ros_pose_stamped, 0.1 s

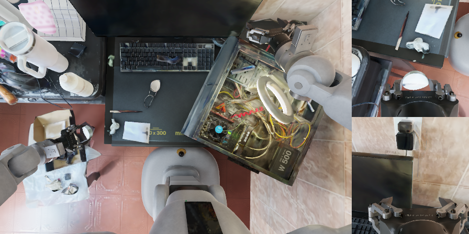R 657 -221 312, 80 12 -59, 16 -99 1, 102. L 270 439 62, 29 -30 -91, -94 -26 -21, 60. Camera 295 74 971, 5 -2 -100, 2 -100 2
right_pose: {position: {x: 0.6569, y: -0.2210, z: 0.3115}, orientation: {x: -0.890, y: -0.072, z: -0.450, w: 0.030}}
right_gripper: {position: 0.1018}
left_pose: {position: {x: 0.2703, y: 0.4392, z: 0.0619}, orientation: {x: 0.766, y: -0.607, z: 0.210, w: 0.029}}
left_gripper: {position: 0.0595}

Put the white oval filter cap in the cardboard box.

left_pose: {position: {x: 0.2532, y: 0.4673, z: 0.0442}, orientation: {x: 0.785, y: -0.593, z: 0.178, w: 0.024}}
left_gripper: {position: 0.0572}
